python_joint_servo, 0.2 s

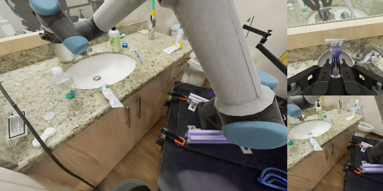R joints -197 -47 80 -171 -110 17, 833 -204 115, 56 -53 -64, -69 -73 0, 11. Camera 302 347 358, 8 -70 -71, -99 -16 4
arm.servo_j([-3.438, -0.817, 1.401, -2.982, -1.924, 0.305])
arm.gripper.move(0.011)

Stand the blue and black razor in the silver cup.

arm.servo_j([-3.437, -0.820, 1.398, -2.980, -1.925, 0.306])
arm.gripper.move(0.000)
